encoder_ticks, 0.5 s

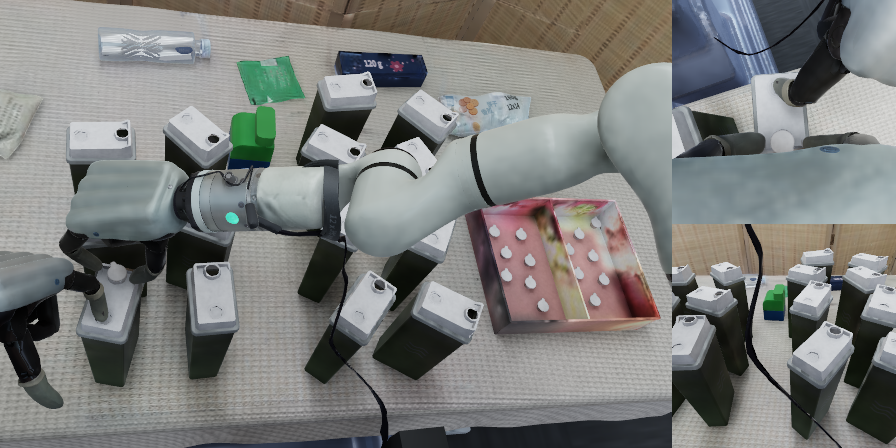R joints 114 -84 9 -81 -42 16 -8, 305 227 208, -40 15 -91, 33 94 1, 30, tips -13 96 120, -29 120 145, -31 81 89, -41 86 70, -56 84 59. L joints -42 -25 15 -116 120 46 -49, 211 263 221, -46 -52 -72, 89 -31 -34, 94, tips -11 71 140, -2 152 148, 13 80 96, 28 85 79, 41 88 63. Camera -5 199 853, 47 -28 -83, -14 -96 25
3346,1094,2145,1130,1565,2227,1952,30,-13,96,120,-29,120,145,-31,81,89,-41,86,70,-56,84,59,1572,1763,2222,727,3412,2572,1486,94,-11,71,140,-2,152,148,13,80,96,28,85,79,41,88,63

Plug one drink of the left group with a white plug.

3345,1182,2136,1048,1577,2226,1952,37,-13,97,119,-29,121,145,-31,81,89,-41,86,70,-56,84,59,1570,1764,2223,729,3413,2567,1485,94,-11,71,140,-2,152,148,13,80,96,28,85,79,41,88,63
